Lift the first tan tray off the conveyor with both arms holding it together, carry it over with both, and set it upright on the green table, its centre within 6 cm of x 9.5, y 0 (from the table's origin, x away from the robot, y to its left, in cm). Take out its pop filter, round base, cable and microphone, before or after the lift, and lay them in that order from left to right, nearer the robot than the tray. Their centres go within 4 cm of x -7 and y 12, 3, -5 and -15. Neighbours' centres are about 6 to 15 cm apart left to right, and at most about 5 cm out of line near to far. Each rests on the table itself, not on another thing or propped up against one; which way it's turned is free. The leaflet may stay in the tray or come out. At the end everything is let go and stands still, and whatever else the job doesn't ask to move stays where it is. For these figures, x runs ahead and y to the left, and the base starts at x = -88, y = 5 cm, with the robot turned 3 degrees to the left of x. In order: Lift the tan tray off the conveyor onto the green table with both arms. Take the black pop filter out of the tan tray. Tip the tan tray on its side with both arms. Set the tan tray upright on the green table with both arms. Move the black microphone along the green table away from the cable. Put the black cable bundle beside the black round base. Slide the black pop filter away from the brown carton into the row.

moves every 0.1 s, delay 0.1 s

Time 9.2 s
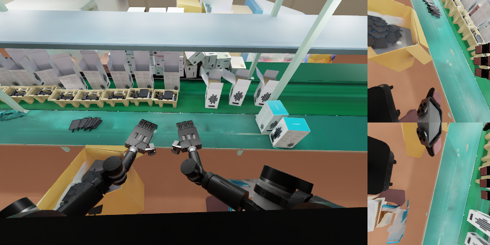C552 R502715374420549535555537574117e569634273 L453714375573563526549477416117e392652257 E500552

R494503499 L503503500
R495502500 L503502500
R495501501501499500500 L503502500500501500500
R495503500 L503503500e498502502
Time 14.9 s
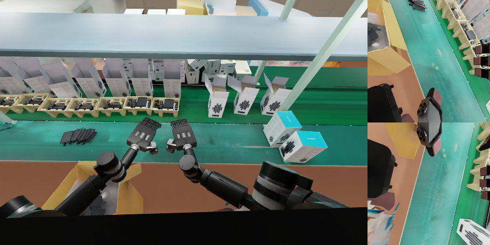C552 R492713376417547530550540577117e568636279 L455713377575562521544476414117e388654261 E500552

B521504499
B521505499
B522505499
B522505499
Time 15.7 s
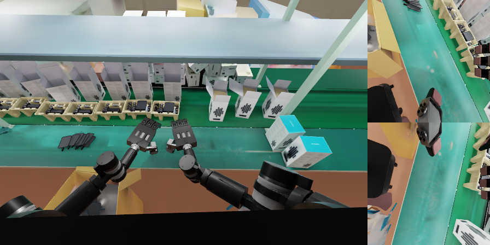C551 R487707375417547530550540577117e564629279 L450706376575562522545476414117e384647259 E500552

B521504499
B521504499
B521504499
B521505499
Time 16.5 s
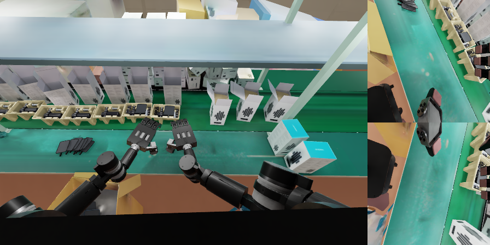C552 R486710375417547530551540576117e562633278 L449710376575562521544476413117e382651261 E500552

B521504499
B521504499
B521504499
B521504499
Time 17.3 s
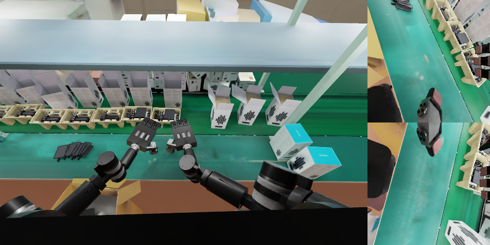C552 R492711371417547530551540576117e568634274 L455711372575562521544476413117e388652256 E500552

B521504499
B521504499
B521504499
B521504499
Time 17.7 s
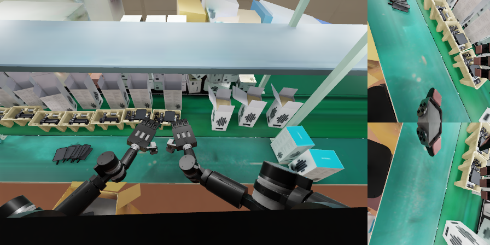C552 R489712374417547530551540577117e566635277 L453712375575562521544476414117e386653259 E500552

B521504499
B521504499
B521505500
B521505499
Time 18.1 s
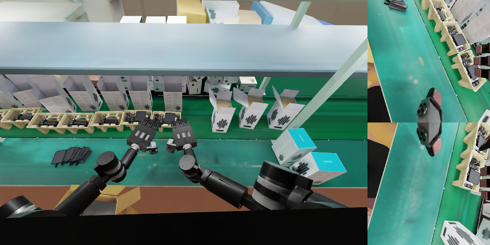C552 R488709374417547531551540576117e563632276 L451709375576562520543476413117e383650260 E500552

B521505499
B521504499
B521504500
B521504499
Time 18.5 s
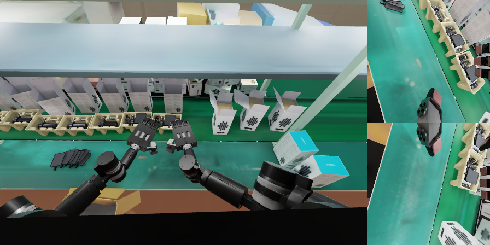C552 R489706373417547530551540577117e565629276 L452706374575562521544476414117e385647258 E500552

B521504499
B521504499
B521504499
B521504499
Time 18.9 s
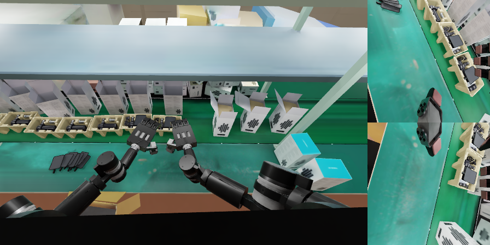C551 R488708374417547530550540577117e565631278 L451708375575562521545476414117e385649259 E500552

B521505499
B521505499
B521505500
B521504499
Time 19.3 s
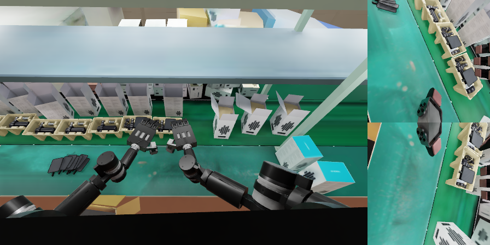C552 R491712375417547530551540576117e567635278 L454712376575562521544476413117e387653261 E500552

B521504499
B521504499
B521504499
B521504499
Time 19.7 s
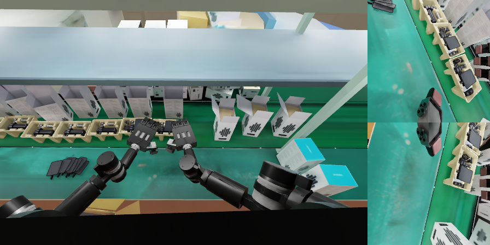C554 R493715367417547530551540577117e569638270 L456715368575562521544476414117e389656252 E500552

B521504499
B521505499
B521505499
B521505500
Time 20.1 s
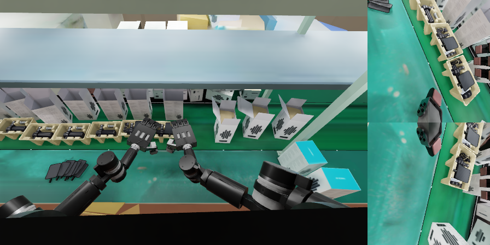C552 R493716373417547530550540577117e570639276 L456716374575562521545476414117e390657257 E500552

B521504499
B521504499
B521504499
B521504499
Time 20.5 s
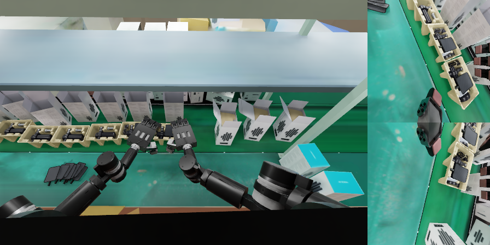C552 R491712373417547530551540577117e567635276 L454712374575562521544476414117e387653258 E500552

B521504499
B521504499
B521504499
B521505499
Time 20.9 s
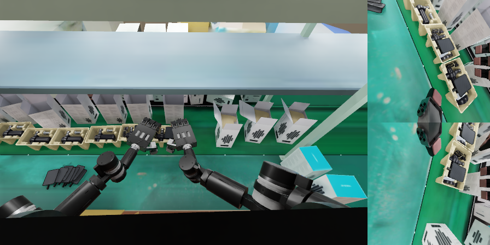C553 R491712372417547530550540577117e568635275 L454712372575562521545476414117e388652256 E500552

B521505500
B521505500
B521504499
B521504499
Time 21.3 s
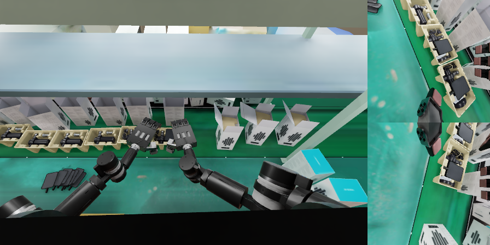C552 R489710370418547532552540576117e563633272 L452710371576562520543476413117e383651256 E500552

B521504499
B521504499
B521504499
B521504499
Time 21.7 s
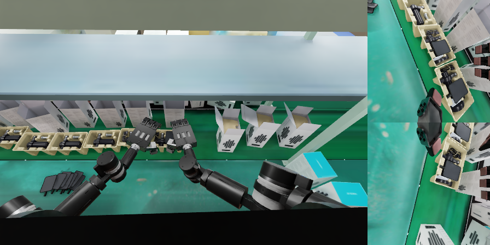C552 R490709374417547530550540577117e566632278 L453709375575562521544476414117e386650259 E500552

B516504500
B512503500
B507503500
hold
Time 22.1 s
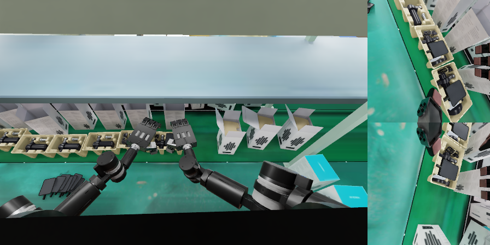C553 R490713370417547530551540577117e566636273 L453713371575562521544476414117e386654255 E500552

hold
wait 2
R503506502 L502506502
R505511503 L505511504
R506513504500500501500 L506512505
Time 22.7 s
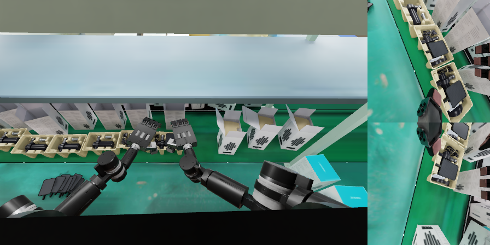C553 R491714370417547530551540576117e567637273 L454714371575562521544476414117e387654255 E500552

R505511505 L505511505500501501500
R506513504e497514495 L505513506
R506513504e497515493 L506513506
R506515502 L506513505501501500500
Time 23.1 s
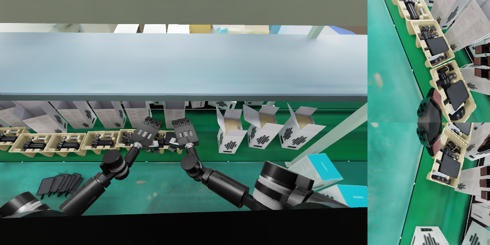C552 R493714375417546530550540577117e567635276 L456714377575563521544476413117e391652260 E500552

R504509502 L503508503
R503507503501501499500 L503507503
R504511504 L505511504
R504513503 L505514505
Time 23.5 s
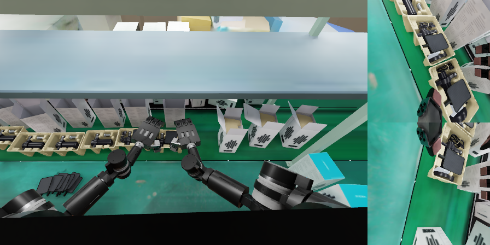C552 R496716375417546531551540576117e567636275 L459716378575563520543477413117e394653261 E500552

R506513504 L505513505500501500500
R505511505e499509501 L505511506e503506509
R505513504e498511499 L505513505
R505513504 L506512505500501501500
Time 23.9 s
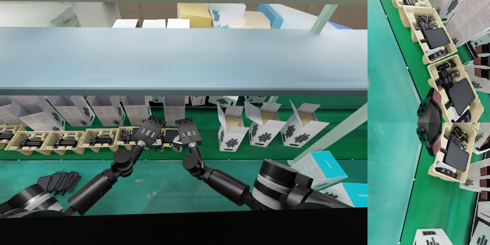C551 R495713380417546531551540576117e564631279 L458713383576562520542476413117e393647268 E500552

R503509502 L504508503
R501508500 L501508501
R501510500 L500511501
R500512500 L500512500
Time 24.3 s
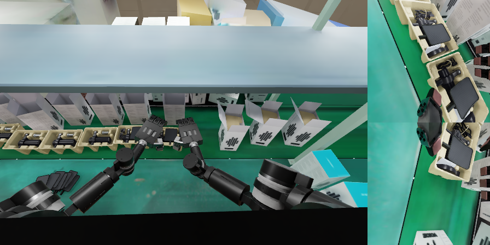C552 R500716378417546531551540576117e568635277 L463716381575563519542476412117e398650267 E500552

R500512500 L500511500
R500508500 L500508500
R500507500 L500508500
R499507501 L500508500
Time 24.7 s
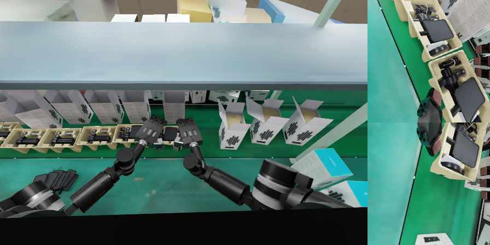C551 R498713381417546531551540576117e566631280 L461712385575563519542476412117e395645270 E500552

R500508500 L500508500
R500505500 L501506500
R499502501501500501493e497505496 L500502500500500500493e499505499
R499501500500501501493e496503496 L500501499500500500493
